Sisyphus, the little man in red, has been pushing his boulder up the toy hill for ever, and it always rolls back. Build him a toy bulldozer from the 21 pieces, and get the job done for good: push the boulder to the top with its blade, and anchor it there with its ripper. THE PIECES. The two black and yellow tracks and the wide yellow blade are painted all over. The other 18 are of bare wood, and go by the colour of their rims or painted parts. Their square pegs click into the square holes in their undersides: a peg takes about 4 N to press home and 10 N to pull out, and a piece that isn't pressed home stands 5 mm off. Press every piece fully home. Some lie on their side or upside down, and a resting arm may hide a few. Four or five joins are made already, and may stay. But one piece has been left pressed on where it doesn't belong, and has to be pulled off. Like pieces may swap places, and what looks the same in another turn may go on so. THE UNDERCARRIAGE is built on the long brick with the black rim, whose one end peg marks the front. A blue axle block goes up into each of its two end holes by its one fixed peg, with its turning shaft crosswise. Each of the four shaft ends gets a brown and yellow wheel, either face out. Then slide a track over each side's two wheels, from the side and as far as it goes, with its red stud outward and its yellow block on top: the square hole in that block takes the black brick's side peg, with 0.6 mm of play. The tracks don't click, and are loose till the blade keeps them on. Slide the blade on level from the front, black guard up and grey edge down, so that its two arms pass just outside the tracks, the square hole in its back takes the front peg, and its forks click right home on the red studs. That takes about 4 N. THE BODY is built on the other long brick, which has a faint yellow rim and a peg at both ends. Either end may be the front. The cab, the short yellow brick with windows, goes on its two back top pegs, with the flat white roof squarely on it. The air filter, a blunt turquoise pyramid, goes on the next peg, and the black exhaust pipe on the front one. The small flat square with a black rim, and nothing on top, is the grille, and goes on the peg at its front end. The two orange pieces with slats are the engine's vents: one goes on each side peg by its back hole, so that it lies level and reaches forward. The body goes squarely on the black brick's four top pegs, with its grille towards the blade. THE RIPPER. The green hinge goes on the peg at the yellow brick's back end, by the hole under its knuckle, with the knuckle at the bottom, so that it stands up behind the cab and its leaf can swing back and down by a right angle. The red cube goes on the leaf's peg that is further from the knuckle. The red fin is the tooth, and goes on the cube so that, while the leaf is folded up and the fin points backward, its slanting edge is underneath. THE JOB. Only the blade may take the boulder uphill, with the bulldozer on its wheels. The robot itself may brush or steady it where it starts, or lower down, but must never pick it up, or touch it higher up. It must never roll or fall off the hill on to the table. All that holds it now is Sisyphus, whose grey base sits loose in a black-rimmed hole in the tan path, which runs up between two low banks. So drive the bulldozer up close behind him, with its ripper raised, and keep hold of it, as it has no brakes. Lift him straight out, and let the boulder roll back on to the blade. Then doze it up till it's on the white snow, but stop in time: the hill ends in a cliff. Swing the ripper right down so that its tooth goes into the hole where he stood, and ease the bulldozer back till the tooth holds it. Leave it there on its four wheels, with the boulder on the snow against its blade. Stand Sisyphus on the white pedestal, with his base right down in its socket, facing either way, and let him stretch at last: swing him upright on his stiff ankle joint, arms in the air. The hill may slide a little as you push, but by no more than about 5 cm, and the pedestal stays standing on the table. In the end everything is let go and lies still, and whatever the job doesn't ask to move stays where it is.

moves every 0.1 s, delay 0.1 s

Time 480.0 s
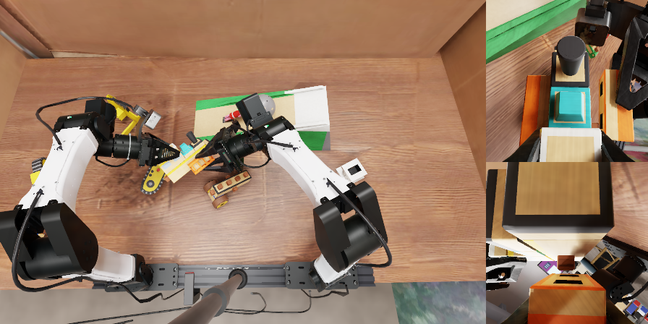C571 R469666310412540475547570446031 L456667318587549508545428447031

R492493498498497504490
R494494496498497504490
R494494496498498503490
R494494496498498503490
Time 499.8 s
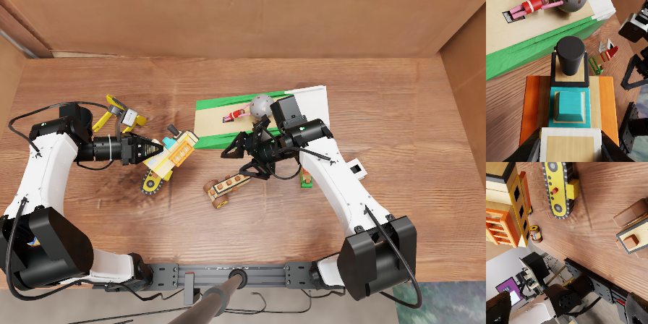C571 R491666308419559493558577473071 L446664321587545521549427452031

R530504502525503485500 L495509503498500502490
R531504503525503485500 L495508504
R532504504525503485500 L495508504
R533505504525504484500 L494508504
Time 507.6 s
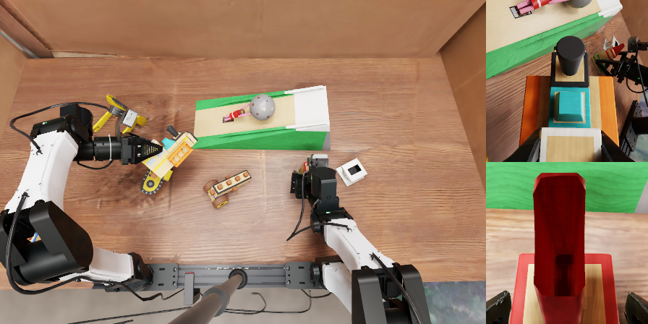C571 R548707316500571571600500501071 L444667321586547520550427453031

R498502500
R498502499
R498502499
R498501499
R498501499
R498501500
R498501500
R498501499499499501460
R498501499499499501460
R498501500499499501460
R498501500499499501468
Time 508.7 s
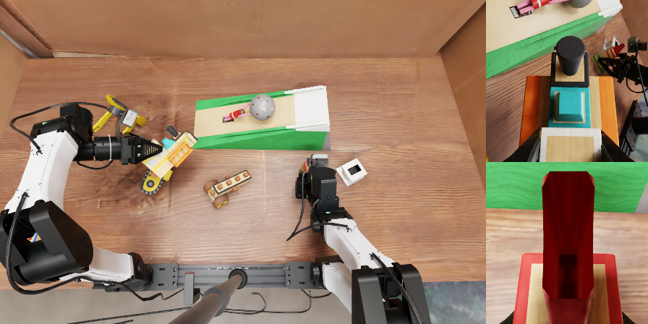C571 R548707316499571571600500501031 L444667321586547520550427453031

R498501500499499501469
R498501500499499501469
R498501500499499501469
R498501500
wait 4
R498491505502499501490
R498482510505499501490
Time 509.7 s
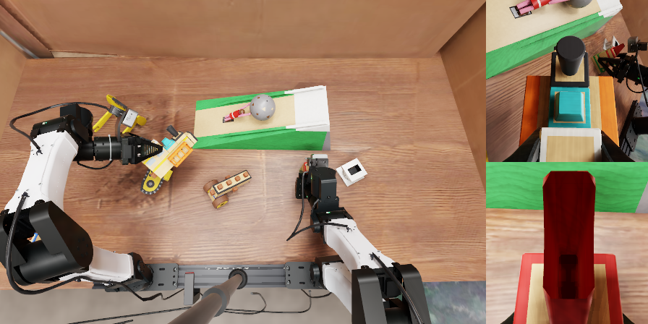C571 R548707316499571570600500501031 L444667321586547520550427453031

R498475511506499501490
R498468513507500501490
R499463513507502501490
R500461512506504502490
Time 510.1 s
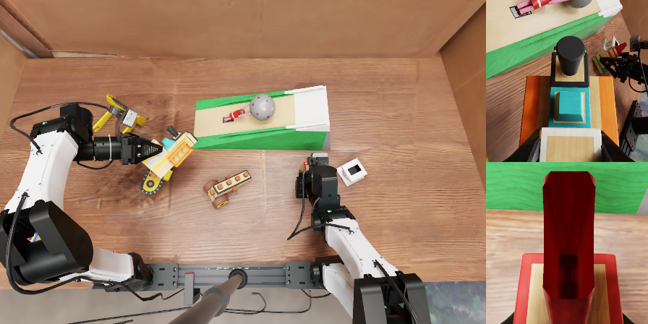C571 R547704316498572569600501502031 L444667321586547520550427453031

R501471510503508503490
R502479510501512504490
R503486508499516504490
R503491507497517504490
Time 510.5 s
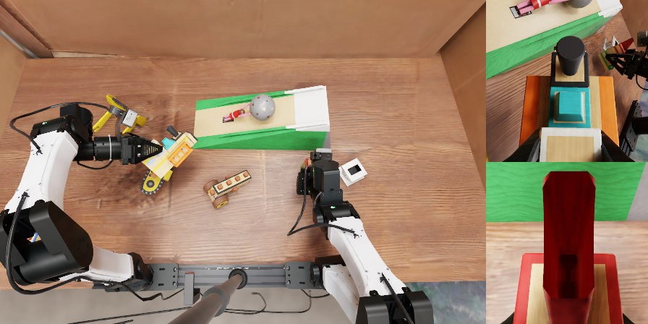C571 R547700316500575566600503496031 L444667321586547520550427453031

R504491508498519503490
R505490508499520502490
R505487508500521501490
R506486508501522501490
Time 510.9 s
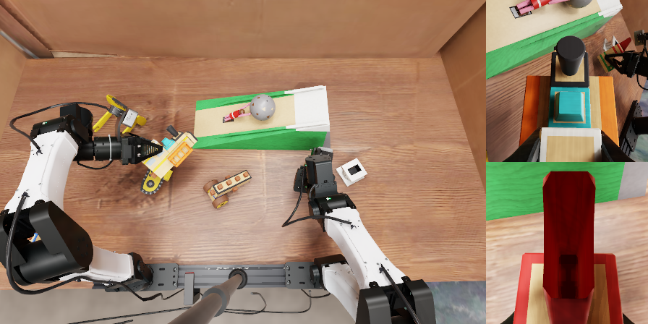C571 R547701315507581558598505481031 L444667321586547520550427453031

R506484508502524500490
R506483507503524499490
R507482508504525498490
R508481508505526498490
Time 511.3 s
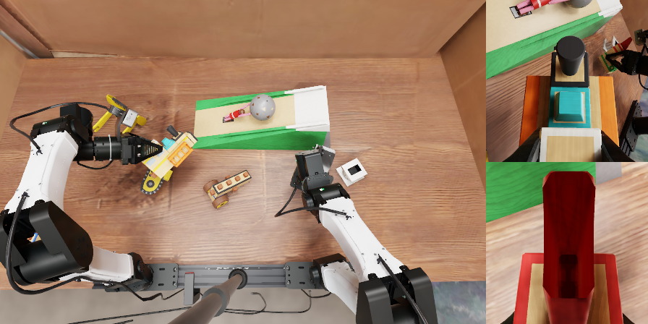C571 R548700313518585549593503462031 L444667321586547520550427453031

R507485509507526496490
R506488509509527495490
R506490508510527494490
R507489508511527493490
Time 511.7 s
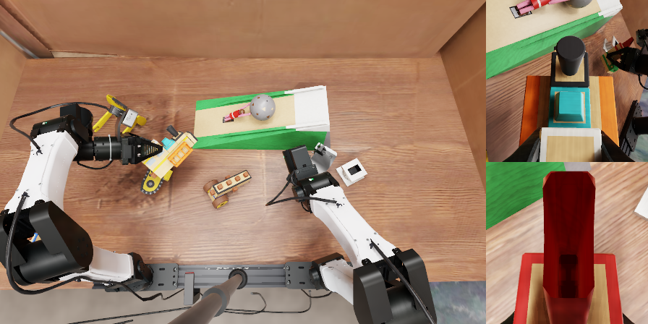C571 R548700313531585542582498443031 L444667321586547520550427453031

R507487510514526491490
R506486511516525490490
R504486512519524489490
R503486513521523489490
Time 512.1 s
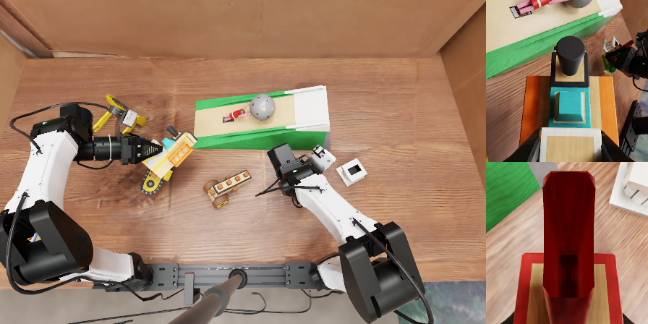C571 R549701312546581536567494426031 L444667321586547520550427453031

R503494512519517491490
R504500510516512493490
R505502507512507495490
R504503506510504495490
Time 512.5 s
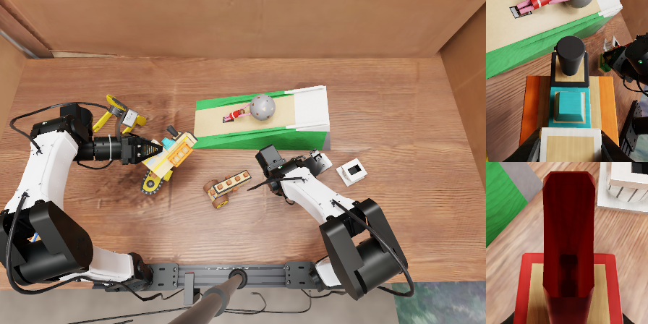C571 R549703314557574535555498416031 L444667321586547520550427453031

R504501503507503495490
R506503498504502494490
R506503497504501495490
R506503497504500495490
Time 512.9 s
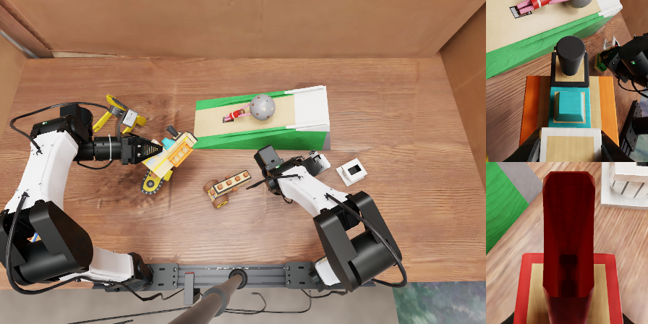C571 R549705315558573536552500414031 L444667321586547520550427453031

R506503497503500494490
R506503497503500494490
R506503497503500494490
R505500498504500495490
